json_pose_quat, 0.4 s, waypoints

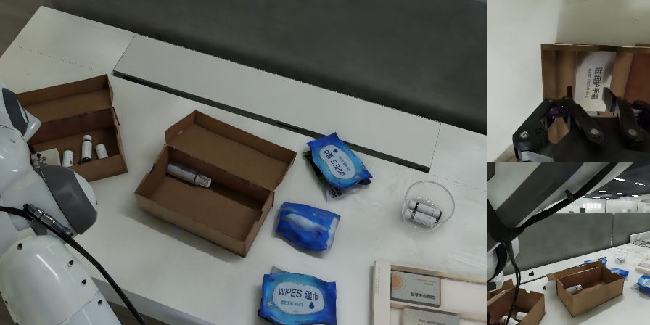R 462 576 64, -1 -3 -100, 81 59 -3, 47. Camera -11 -160 1253, 47 17 -86, 34 -94 0
{"arm": {"position": [0.462, 0.576, 0.064], "rotation": [0.002, 0.451, 0.892, -0.018], "gripper": 0.047}}

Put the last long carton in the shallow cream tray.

{"arm": {"position": [0.472, 0.589, 0.042], "rotation": [0.001, 0.454, 0.891, -0.003], "gripper": 0.048}}
